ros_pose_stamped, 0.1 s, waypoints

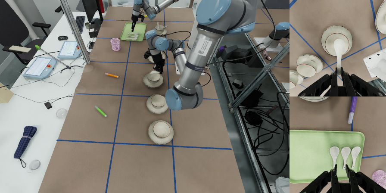R 579 -471 73, 23 8 -97, 9 99 10, 34. L 283 258 157, -31 20 -93, -56 -83 1, 16. Camera 385 1103 1016, 2 -57 -82, -100 -4 0
right_pose: {position: {x: 0.5791, y: -0.4708, z: 0.0728}, orientation: {x: 0.051, y: 0.991, z: 0.044, w: 0.114}}
right_gripper: {position: 0.0344}
left_pose: {position: {x: 0.2831, y: 0.2584, z: 0.1572}, orientation: {x: -0.939, y: 0.287, z: 0.181, w: 0.051}}
left_gripper: {position: 0.0160}

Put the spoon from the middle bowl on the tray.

right_pose: {position: {x: 0.5154, y: -0.4063, z: 0.1484}, orientation: {x: 0.055, y: 0.963, z: 0.230, w: 0.132}}
right_gripper: {position: 0.0338}
left_pose: {position: {x: 0.2985, y: 0.1982, z: 0.2222}, orientation: {x: -0.895, y: 0.423, z: 0.128, w: -0.063}}
left_gripper: {position: 0.0000}
